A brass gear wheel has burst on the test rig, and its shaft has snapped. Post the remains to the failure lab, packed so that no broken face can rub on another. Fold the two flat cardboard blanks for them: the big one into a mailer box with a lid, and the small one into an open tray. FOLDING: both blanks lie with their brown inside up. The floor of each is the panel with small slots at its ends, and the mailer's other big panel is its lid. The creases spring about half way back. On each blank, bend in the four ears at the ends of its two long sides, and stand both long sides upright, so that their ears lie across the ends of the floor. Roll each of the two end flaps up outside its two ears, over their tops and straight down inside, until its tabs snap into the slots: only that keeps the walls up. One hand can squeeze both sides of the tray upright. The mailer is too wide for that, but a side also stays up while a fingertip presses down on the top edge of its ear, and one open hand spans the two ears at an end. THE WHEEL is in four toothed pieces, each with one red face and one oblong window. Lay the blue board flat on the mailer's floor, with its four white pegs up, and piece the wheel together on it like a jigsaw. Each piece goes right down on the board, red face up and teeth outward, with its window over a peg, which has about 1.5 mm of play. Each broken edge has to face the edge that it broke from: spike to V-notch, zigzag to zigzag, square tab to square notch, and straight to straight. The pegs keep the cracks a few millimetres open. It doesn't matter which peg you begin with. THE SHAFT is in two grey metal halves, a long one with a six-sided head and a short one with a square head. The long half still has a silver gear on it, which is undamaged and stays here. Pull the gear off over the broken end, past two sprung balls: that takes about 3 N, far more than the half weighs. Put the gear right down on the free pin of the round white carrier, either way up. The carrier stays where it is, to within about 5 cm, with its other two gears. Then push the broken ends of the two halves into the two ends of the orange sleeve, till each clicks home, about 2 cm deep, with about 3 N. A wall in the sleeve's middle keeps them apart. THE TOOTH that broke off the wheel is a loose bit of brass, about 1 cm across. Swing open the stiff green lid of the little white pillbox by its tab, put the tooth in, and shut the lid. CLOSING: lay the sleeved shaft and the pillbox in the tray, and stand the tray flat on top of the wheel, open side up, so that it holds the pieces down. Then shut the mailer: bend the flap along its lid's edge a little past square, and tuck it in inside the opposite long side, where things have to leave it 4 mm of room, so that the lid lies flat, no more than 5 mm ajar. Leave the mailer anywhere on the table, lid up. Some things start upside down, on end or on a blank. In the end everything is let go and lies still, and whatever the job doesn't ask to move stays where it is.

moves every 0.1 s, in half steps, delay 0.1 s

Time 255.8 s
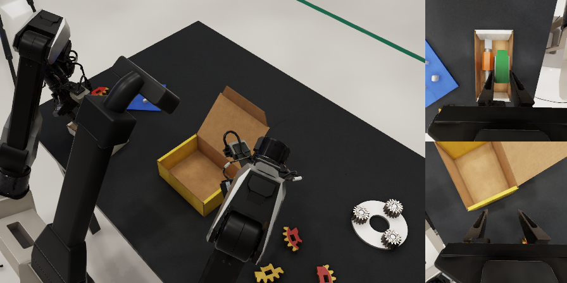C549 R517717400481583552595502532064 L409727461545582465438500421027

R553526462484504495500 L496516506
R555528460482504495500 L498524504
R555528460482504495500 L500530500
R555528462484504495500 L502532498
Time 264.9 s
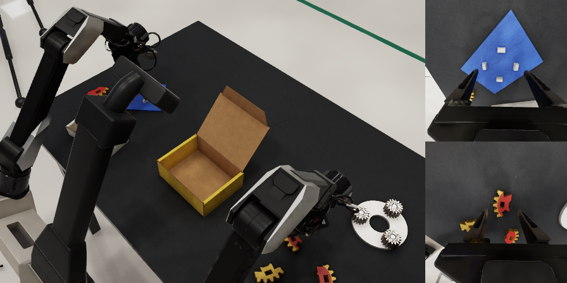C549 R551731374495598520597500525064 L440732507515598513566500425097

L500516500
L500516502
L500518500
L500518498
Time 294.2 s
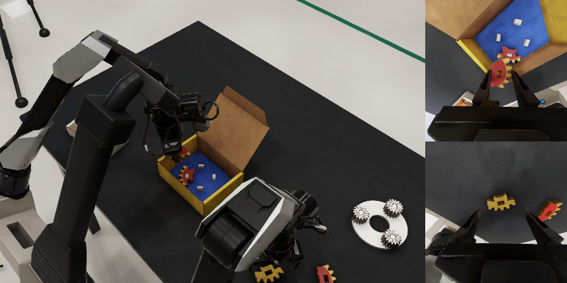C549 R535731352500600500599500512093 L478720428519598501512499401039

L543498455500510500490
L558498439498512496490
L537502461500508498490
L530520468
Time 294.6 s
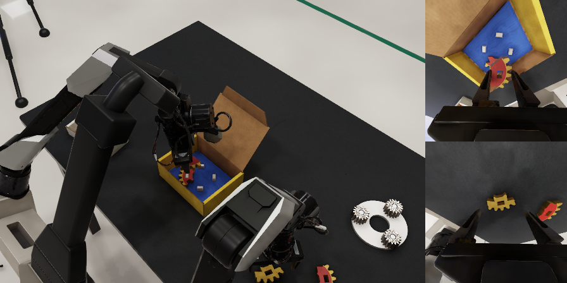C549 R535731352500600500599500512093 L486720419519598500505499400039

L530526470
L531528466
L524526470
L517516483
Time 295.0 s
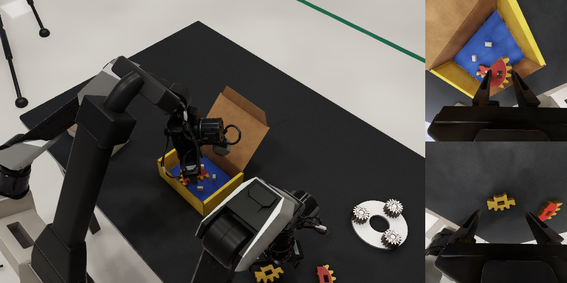C549 R535731352500600500599500512093 L491725413519598500504499400039

L510514493
L506514502
L504512504
L502510506
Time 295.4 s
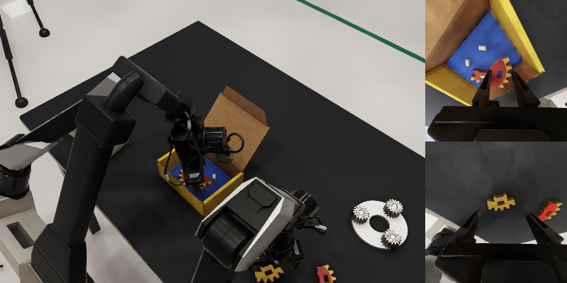C549 R535731352500600500599500512093 L492729411518598500504499400039

L502510506
L502510504
L502506504
L502502504
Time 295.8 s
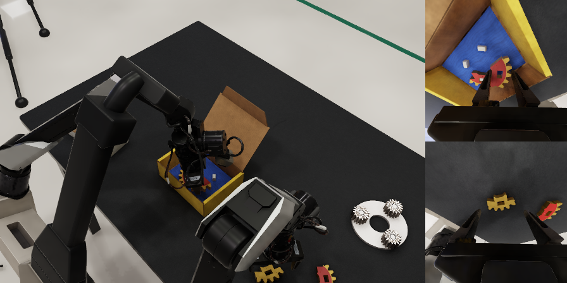C549 R535731352500600500599500512093 L492732411518598500504500400039

L502498506
L504494506
L504492506
L504492504
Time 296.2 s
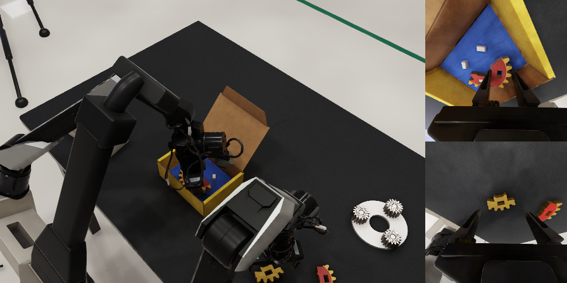C549 R535731352500600500599500512093 L492733411518598500504500400039

L504492504
L504492504
L504494504
L502496502
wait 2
L502502500
L504508498
L502512498
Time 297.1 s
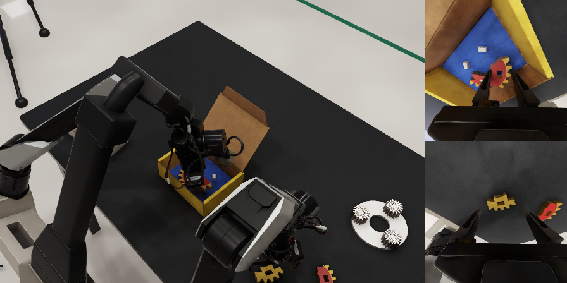C549 R535731352500600500599500512093 L493732411519598500504499400039

L500516498
L496518498
L498518498
L498520498
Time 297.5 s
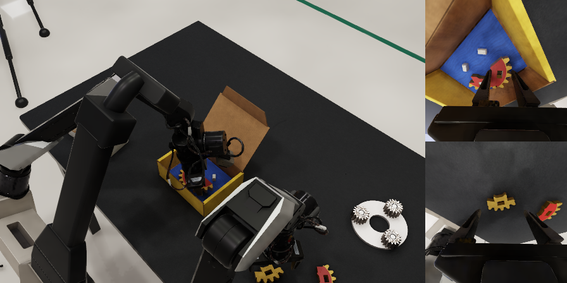C549 R535731352500600500599500512093 L493734411520598500505499400039

L498524498
L496526498
L496524498
L496524498
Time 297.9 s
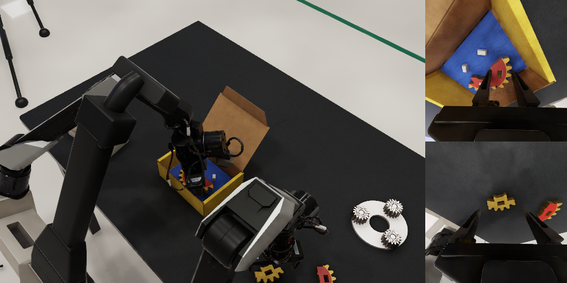C549 R535731352500600500599500512093 L494734411522598500504499400039

L496524498
L496524498
L496524498
L496524498
L496524498
L496524498
L496524498
L496524498
L494524498
L494522498
L494522498
L494522498
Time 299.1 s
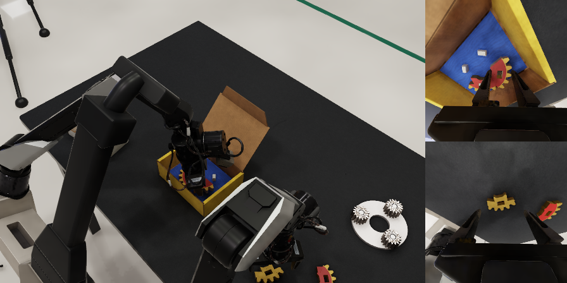C549 R535731352500600500599500512093 L494734411522598499505498400039

L494522498
L494522498
L494520498
L494520498
L494520498
L494520498
L494520498
L494520498
L494520498
L494520498
L494520498
L494500496
L494482496
L494472494
L498462494
L504464494
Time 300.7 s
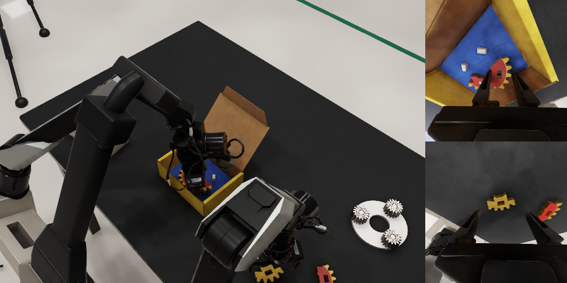C549 R535731352500600500599500512093 L492734411517598500504499400039

L506474498
L504490500
L502498500
L500502502
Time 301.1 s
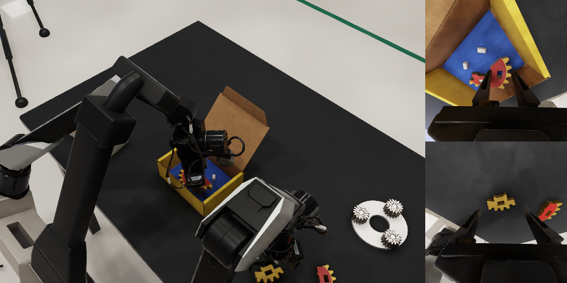C549 R535731352500600500599500512093 L493732411518598500504499400039

L500500502
L500492502
L502486502
L502486502
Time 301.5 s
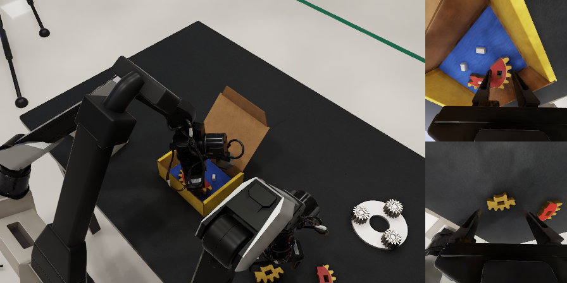C549 R535731352500600500599500512093 L493734411518598500504499400039

L502484502
L502484500
L502488502
L502492500
L500494498
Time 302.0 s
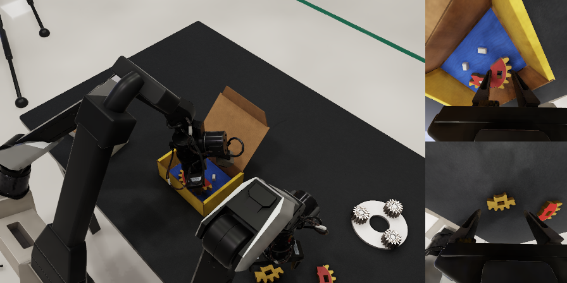C549 R535731352500600500599500512093 L493733411519598500505499400039

L502496498
hold
hold
hold
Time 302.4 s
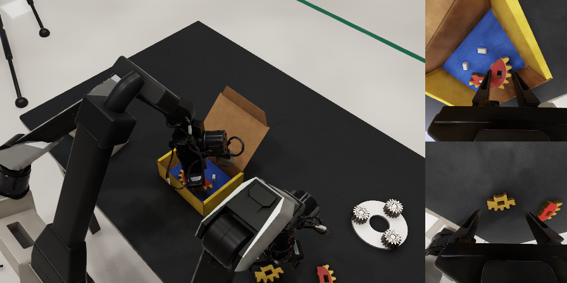C549 R535731352500600500599500512093 L493732411519598500505499400039

hold
L498504500499502492490
L498506500499504484490
L492506503499502490490
L494502506
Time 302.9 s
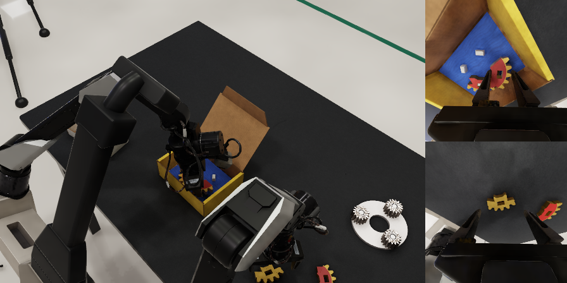C549 R535731352500600500599500512093 L493734410524597499502499400039

L500508506
L500514504
L498516502
L498520502
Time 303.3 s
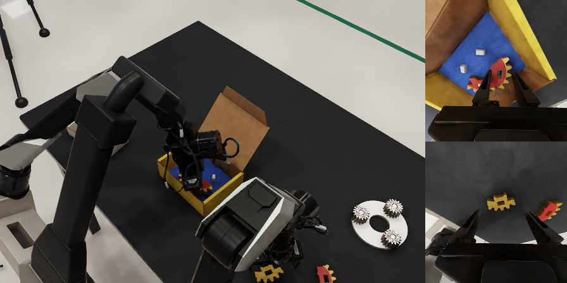C549 R535731352500600500599500512093 L493734411527596499502498400039

L496524502
L496522502
L496520502
L496522502
